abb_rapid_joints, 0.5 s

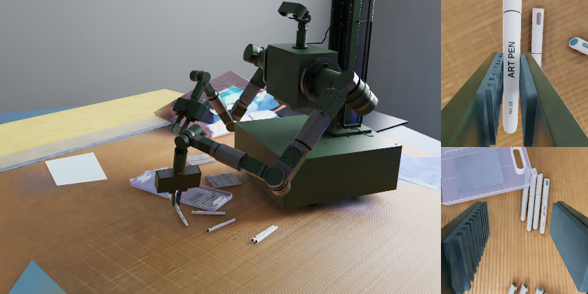R joints 112 -64 -81 -125 46 108 -7, 413 -345 192, 56 28 -78, 45 -90 0, 43. L joints -133 -80 145 -83 -53 84 35, 554 126 83, 1 -37 -93, -100 -2 0, 11. Camera 943 1680 876, -32 -88 -34, -94 34 0
T_ROB_R: MoveAbsJ [111.5,-64.5,-81.0,-125.5,45.6,108.1,-7.3], vmax, fine, tool0;
T_ROB_R: g_MoveTo 42.9;
T_ROB_L: MoveAbsJ [-133.4,-79.9,145.0,-83.3,-52.9,84.1,35.3], vmax, fine, tool0;
T_ROB_L: g_MoveTo 11.1;

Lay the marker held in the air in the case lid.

T_ROB_R: MoveAbsJ [113.2,-64.3,-81.4,-124.8,46.8,109.7,-7.7], vmax, fine, tool0;
T_ROB_R: g_MoveTo 42.0;
T_ROB_L: MoveAbsJ [-133.7,-81.0,144.0,-82.3,-53.0,85.3,37.0], vmax, fine, tool0;
T_ROB_L: g_MoveTo 0.0;
